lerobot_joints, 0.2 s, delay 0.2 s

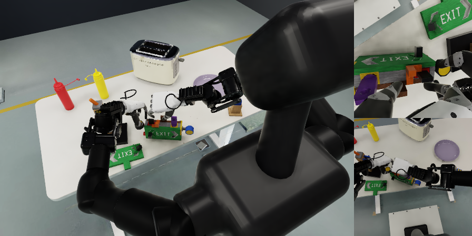R joints 98 -12 -19 83 -92 -4 -13, 451 62 131, 14 24 -96, 51 81 27, 30, tips -21 116 185, -22 167 203, -34 117 152, -55 123 145, -76 129 139. L joints -53 24 -47 -61 126 -35 -28, 494 109 95, -30 -36 -88, 77 -64 0, 28, tips 20 131 171, 22 195 183, 30 145 130, 52 150 125, 74 154 119. Camera -105 274 811, 58 -31 -75, -47 -88 0
{"right_j1.pos": 97.7, "right_j2.pos": -12.2, "right_j3.pos": -18.6, "right_j4.pos": 83.0, "right_j5.pos": -92.4, "right_j6.pos": -3.8, "right_j7.pos": -13.5, "right_grip.pos": 31, "right_thumb_x.pos": -20.9, "right_thumb_y.pos": 115.7, "right_thumb_z.pos": 185.0, "right_index_x.pos": -21.9, "right_index_y.pos": 167.0, "right_index_z.pos": 203.1, "right_middle_x.pos": -33.8, "right_middle_y.pos": 117.4, "right_middle_z.pos": 151.8, "right_ring_x.pos": -54.9, "right_ring_y.pos": 123.2, "right_ring_z.pos": 145.2, "right_little_x.pos": -76.0, "right_little_y.pos": 129.3, "right_little_z.pos": 139.4, "left_j1.pos": -53.4, "left_j2.pos": 24.0, "left_j3.pos": -47.4, "left_j4.pos": -60.9, "left_j5.pos": 126.4, "left_j6.pos": -34.8, "left_j7.pos": -28.2, "left_grip.pos": 29, "left_thumb_x.pos": 20.3, "left_thumb_y.pos": 131.3, "left_thumb_z.pos": 171.4, "left_index_x.pos": 22.4, "left_index_y.pos": 195.2, "left_index_z.pos": 183.1, "left_middle_x.pos": 30.3, "left_middle_y.pos": 145.3, "left_middle_z.pos": 130.4, "left_ring_x.pos": 52.2, "left_ring_y.pos": 150.1, "left_ring_z.pos": 124.8, "left_little_x.pos": 73.5, "left_little_y.pos": 154.0, "left_little_z.pos": 119.0}

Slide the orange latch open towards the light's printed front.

{"right_j1.pos": 97.1, "right_j2.pos": -10.5, "right_j3.pos": -19.1, "right_j4.pos": 82.2, "right_j5.pos": -93.1, "right_j6.pos": -4.1, "right_j7.pos": -14.2, "right_grip.pos": 38, "right_thumb_x.pos": -20.9, "right_thumb_y.pos": 115.9, "right_thumb_z.pos": 185.0, "right_index_x.pos": -21.9, "right_index_y.pos": 166.7, "right_index_z.pos": 203.1, "right_middle_x.pos": -33.8, "right_middle_y.pos": 117.4, "right_middle_z.pos": 151.8, "right_ring_x.pos": -54.9, "right_ring_y.pos": 123.2, "right_ring_z.pos": 145.2, "right_little_x.pos": -76.0, "right_little_y.pos": 129.3, "right_little_z.pos": 139.4, "left_j1.pos": -54.2, "left_j2.pos": 24.6, "left_j3.pos": -45.5, "left_j4.pos": -60.8, "left_j5.pos": 124.6, "left_j6.pos": -33.9, "left_j7.pos": -27.6, "left_grip.pos": 35, "left_thumb_x.pos": 20.4, "left_thumb_y.pos": 132.1, "left_thumb_z.pos": 171.4, "left_index_x.pos": 22.4, "left_index_y.pos": 195.2, "left_index_z.pos": 183.1, "left_middle_x.pos": 30.3, "left_middle_y.pos": 145.3, "left_middle_z.pos": 130.4, "left_ring_x.pos": 52.2, "left_ring_y.pos": 150.1, "left_ring_z.pos": 124.8, "left_little_x.pos": 73.5, "left_little_y.pos": 154.0, "left_little_z.pos": 119.0}
